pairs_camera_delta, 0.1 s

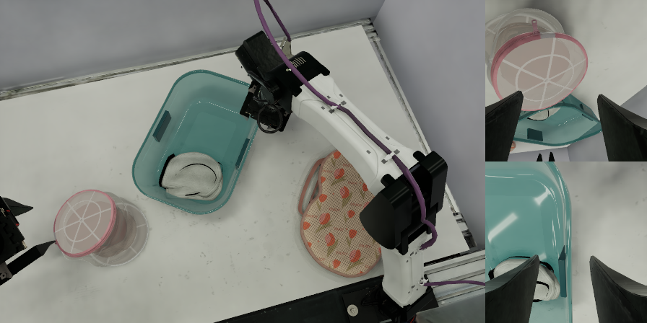R 39 -97 735, -6 -3 100, 91 40 6, 51. L -397 130 605, -10 15 98, -58 -81 7, 79. Camera 792, 0 -33 -94

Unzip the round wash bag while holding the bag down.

R: grip=-1 | L: position x=+1 y=+5 z=+7 rotation rx=-1.5 ry=+1.4 rz=-2.1 grip=+1
